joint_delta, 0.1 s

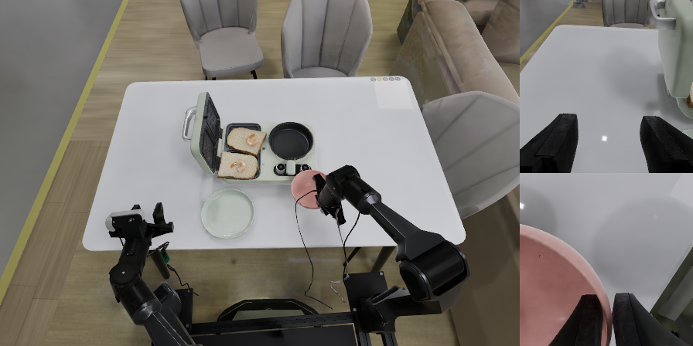R joints 29 88 -63 -2 61 94, 273 -156 130, 12 4 -99, -91 -40 -13, 6. L joints 48 33 -17 -71 40 82, 226 334 218, 92 9 -37, 10 -100 -2, 43. Camera -84 15 957, 50 2 -87, 1 -100 -2

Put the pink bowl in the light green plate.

R627560436491495523494 L500500500500500500499
